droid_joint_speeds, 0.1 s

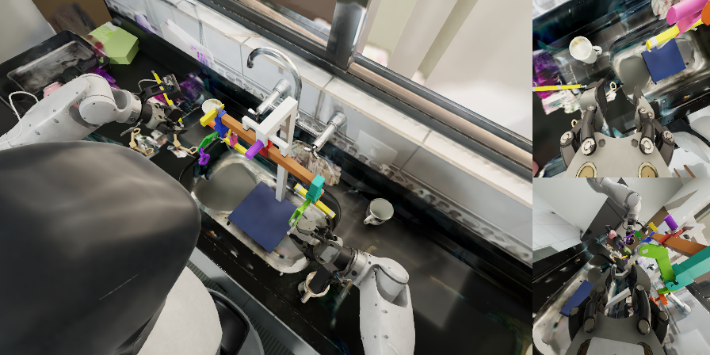R joints -40 -35 33 -88 -96 -32 -72, 361 -98 217, -18 97 16, 72 2 69, 32. L joints 105 -19 -122 -119 9 -7 -63, 416 368 204, 58 -28 -77, -43 -91 0, 42. Camera 149 -174 931, 35 28 -89, 62 -78 0

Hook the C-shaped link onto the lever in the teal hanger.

[0.00, 0.00, 0.00, 0.00, 0.00, 0.00, 0.00, 0.62, 0.00, 0.00, 0.00, 0.00, 0.00, 0.00, 0.00, 0.65]
